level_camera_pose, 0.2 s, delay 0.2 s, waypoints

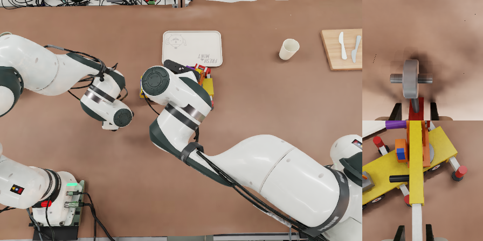R -20 803 379, 13 94 31, 90 2 -44, 25. L -381 1019 483, -48 71 52, -73 0 -68, 34. Camera 1033, -1 94 35, 100 1 0
R495701345513594531590502456025 L405755371452571552427500432034

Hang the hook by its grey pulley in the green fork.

R495701345514594532590502457026 L404753371452570552427501432034
